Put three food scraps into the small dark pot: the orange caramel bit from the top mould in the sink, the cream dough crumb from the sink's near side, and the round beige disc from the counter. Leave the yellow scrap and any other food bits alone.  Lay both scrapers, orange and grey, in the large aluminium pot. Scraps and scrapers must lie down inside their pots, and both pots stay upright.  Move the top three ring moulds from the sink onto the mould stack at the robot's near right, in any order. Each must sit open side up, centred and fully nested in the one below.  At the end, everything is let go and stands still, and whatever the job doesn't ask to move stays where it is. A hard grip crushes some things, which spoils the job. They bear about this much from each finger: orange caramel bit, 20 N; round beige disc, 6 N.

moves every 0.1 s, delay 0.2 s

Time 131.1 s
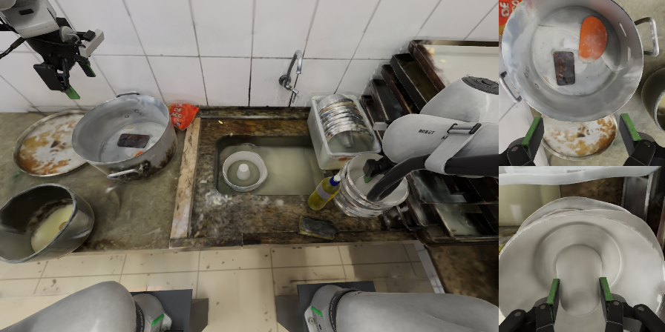C559 R608642326501600499600499504050e580516228 L392602371499600500495500400090e424520256

R499505500
R499507500
R498506501
R499502500
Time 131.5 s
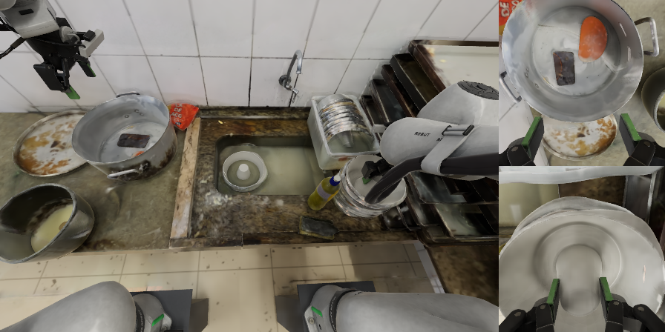C559 R608645326501600499600499504050e580516230 L392602371499600500495500400090e424520256

R499499500
hold
R498499500
R498499500
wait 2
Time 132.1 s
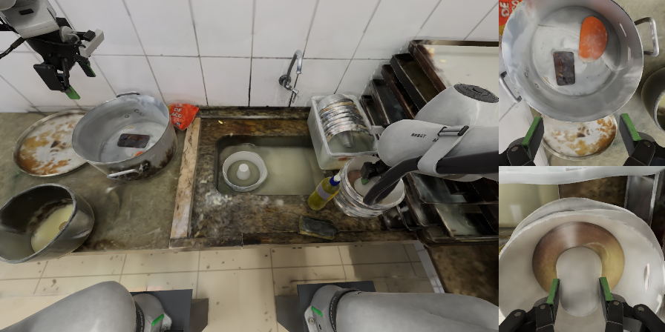C559 R608646327501600499600499504050e580516231 L392602371499600500495500400090e424520256

R500499500500500501514
R500499500500500501514
R500492500500500501514
R500485500500500500507
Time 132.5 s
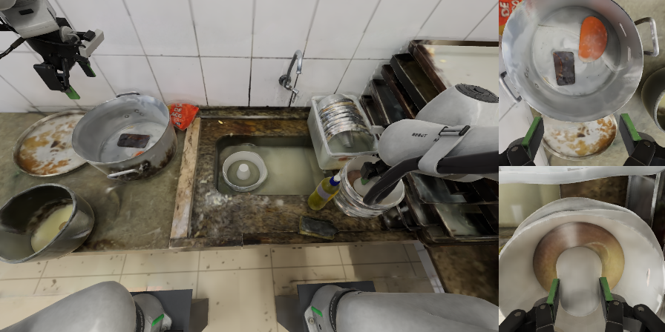C559 R608646326500600500600500504053e580516230 L392602371499600500495500400090e424520256

R500471497
R501462495
R502453488500500500527
R503450483500500500527
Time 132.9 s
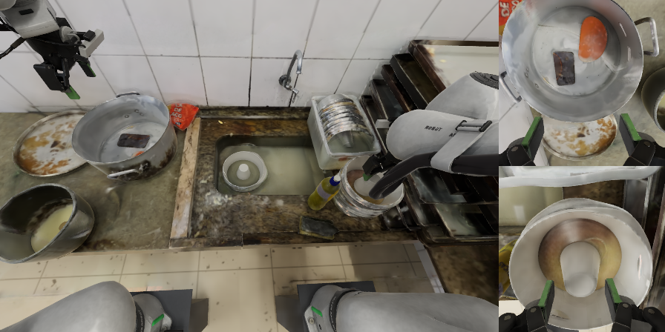C559 R607637326499600500600501504064e580517224 L392602371499600500495500400090e424520256

R502449477499500499524
R502450475499500499513
R502451475
R503452475
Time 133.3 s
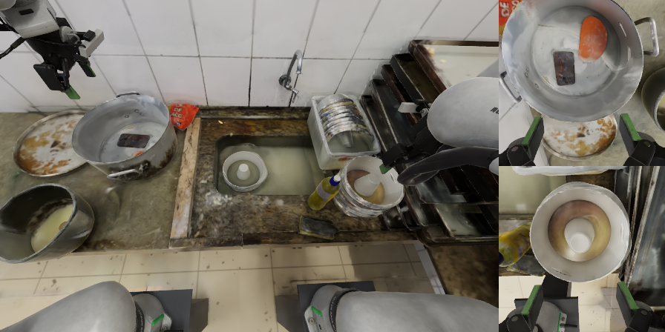C559 R608616319499600500600501504089e578522206 L392602371499600500495500400090e424520256

R502472485
R502493496
R501507503
R502503503
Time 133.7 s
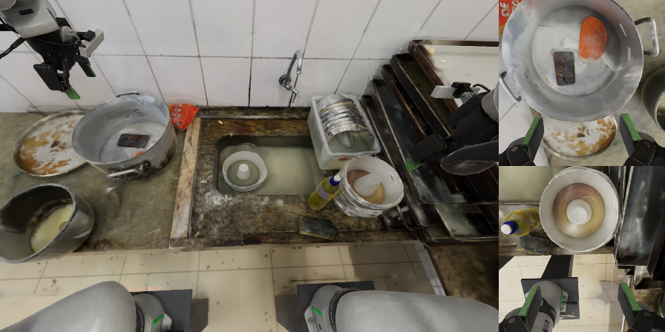C559 R608600311499600500600501504090e576527195 L392602371499600500495500400090e424520256

R501499500
hold
hold
hold
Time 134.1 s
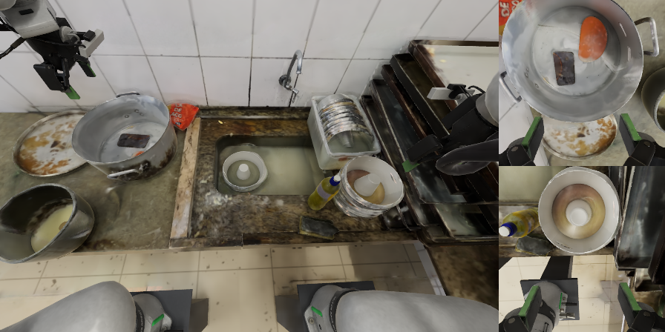C559 R608601312499600500600501504090e576526196 L392602371499600500495500400090e424520256

hold
hold
hold
hold
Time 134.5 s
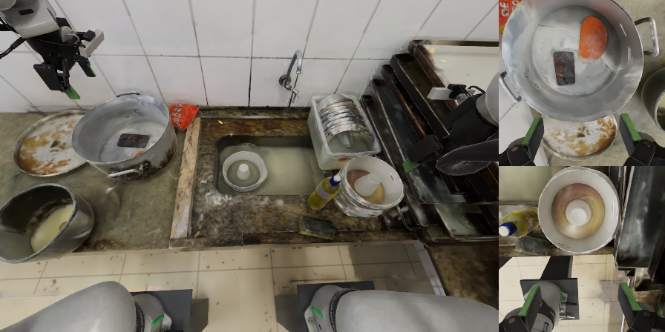C559 R608601312500600500600500504090e576526196 L392602371499600500495500400090e424520256

hold
hold
hold
hold
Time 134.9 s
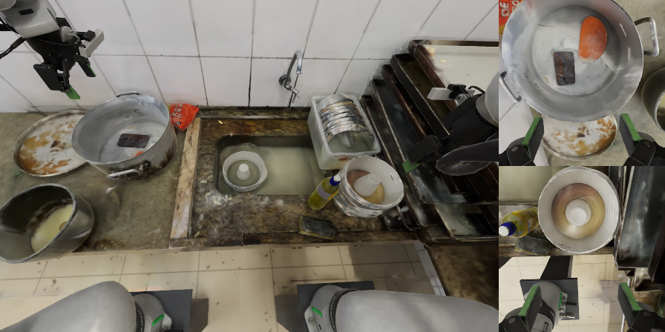C559 R608601311500600500600500504090e576526196 L392602371499600500495500400090e424520256

hold
hold
hold
hold
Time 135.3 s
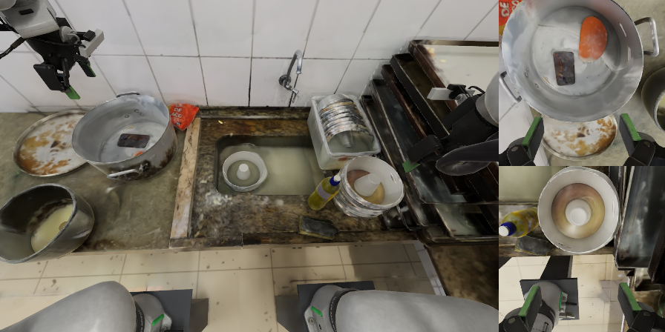C559 R608601311500600500600500504090e576526196 L392602371499600500495500400090e424520256

done
